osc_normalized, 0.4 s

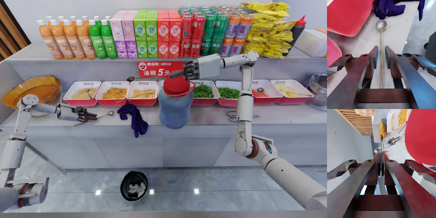R 635 -45 1162, -3 97 -23, -5 -24 -97, 2. L 686 420 838, 41 -55 -73, -89 -41 -19, 16. Base. Head 0 46. Camera 115 -1 1484, 70 -1 -71, -1 -100 0

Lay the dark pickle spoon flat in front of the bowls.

[0.000, 0.000, 0.000, 0.000, 0.000, 0.000, 1.00, -0.039, -0.025, 0.114, 0.007, -0.012, -0.004, 0.53, 0.000, 0.000, 0.000, 0.000, 0.000]
